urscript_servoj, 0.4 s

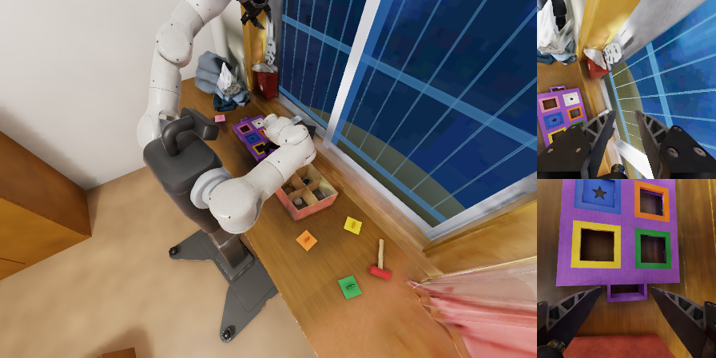R joints 5 -91 -34 -66 84 42 10, 489 105 63, 23 22 -95, 96 -23 18, 82. L joints -51 -72 56 -28 136 26 72, 628 303 601, 69 0 -72, 66 -42 63, 32. Camera -110 -435 913, 41 40 -82, 70 -71 0
servoj([0.0816, -1.5943, -0.5961, -1.1512, 1.4706, 0.7393, 0.1795]) # right
rq_move(2) # right
servoj([-0.8851, -1.2504, 0.9790, -0.4912, 2.3785, 0.4472, 1.2499]) # left
rq_move(157) # left

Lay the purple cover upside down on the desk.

servoj([0.0527, -1.6143, -0.6232, -1.1046, 1.4581, 0.7132, 0.1912]) # right
rq_move(1) # right
rq_move(158) # left
